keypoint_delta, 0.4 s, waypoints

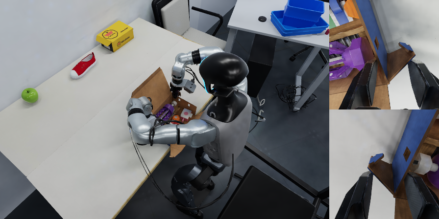R 63 893 751, 0 100 2, -37 2 -93, 36. L -82 892 552, 0 100 0, -79 -1 -62, 37. Camera 958, 0 81 59, 100 0 0

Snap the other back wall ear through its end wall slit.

R501500493504501480497499514 L506501501520501501483500497
